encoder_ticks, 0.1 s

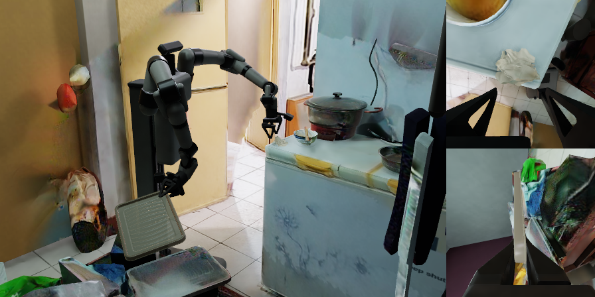R joints -77 45 -133 -108 -40 7 -99, 134 -391 -22, -25 -92 -31, 8 30 -95, 14. L joints -72 61 -80 -88 109 54 19, 406 310 51, 12 -3 -99, -9 -100 2, 89. Camera 870 -1716 726, -32 88 -34, 94 34 0
1169,2558,540,824,1596,2127,920,14,1226,2738,1135,1052,3284,2663,2263,89

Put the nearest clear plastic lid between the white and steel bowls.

1169,2558,540,824,1596,2127,920,0,1112,2677,1008,1129,3388,2607,2266,89
